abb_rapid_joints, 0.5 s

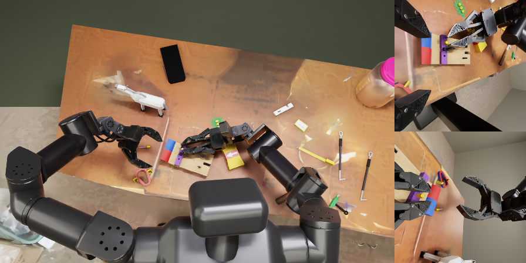R joints -32 -18 55 -57 -22 -21 63, 372 92 73, -17 95 -26, 99 17 0, 18. L joints -79 67 -112 -92 33 -19 -57, 331 195 110, -24 -66 -71, -94 34 0, 99. Camera 13 58 1315, 32 -1 -95, -1 -100 1
T_ROB_R: MoveAbsJ [-31.9,-18.2,54.6,-56.9,-21.9,-20.8,63.1], vmax, fine, tool0;
T_ROB_R: g_MoveTo 18.2;
T_ROB_L: MoveAbsJ [-78.5,67.0,-111.5,-92.3,32.9,-18.7,-56.8], vmax, fine, tool0;
T_ROB_L: g_MoveTo 99.3;

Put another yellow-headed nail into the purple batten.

T_ROB_R: MoveAbsJ [-31.2,-24.9,53.9,-73.4,-24.3,-10.4,60.4], vmax, fine, tool0;
T_ROB_R: g_MoveTo 19.0;
T_ROB_L: g_MoveTo 99.6;
